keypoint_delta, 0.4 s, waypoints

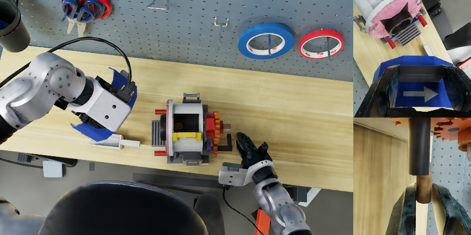R 148 738 124, -34 47 81, 0 -87 50, 15. L -119 592 147, 36 92 -12, -56 11 -82, 46. Camera 811, 0 97 23, 100 0 0

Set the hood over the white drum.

R500500500500495503500506496 L548482538618427506552448437
